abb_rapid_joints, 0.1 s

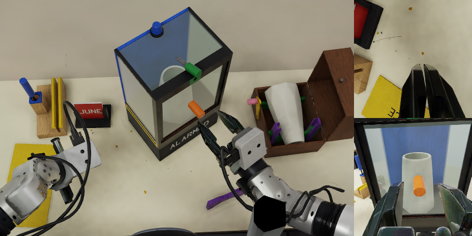R joints -46 -82 63 -36 67 -25 -25, 315 -87 200, 84 54 0, 54 -84 -2, 37. L joints -56 85 -50 -27 -43 51 -26, 285 174 65, 41 -28 -87, -87 -40 -29, 2. Camera -9 2 875, 44 -4 -90, -5 -100 1
T_ROB_R: MoveAbsJ [-45.7,-82.4,63.2,-35.8,67.4,-25.3,-25.2], vmax, fine, tool0;
T_ROB_R: g_MoveTo 36.6;
T_ROB_L: MoveAbsJ [-56.0,85.1,-50.2,-27.1,-42.8,50.6,-25.9], vmax, fine, tool0;
T_ROB_L: g_MoveTo 1.6;

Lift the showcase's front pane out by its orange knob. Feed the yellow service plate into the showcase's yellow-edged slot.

T_ROB_R: MoveAbsJ [-42.1,-78.6,64.8,-32.0,61.4,-27.1,-25.3], vmax, fine, tool0;
T_ROB_R: g_MoveTo 37.8;
T_ROB_L: MoveAbsJ [-56.1,87.5,-52.8,-19.9,-35.0,43.9,-30.9], vmax, fine, tool0;
T_ROB_L: g_MoveTo 1.3;
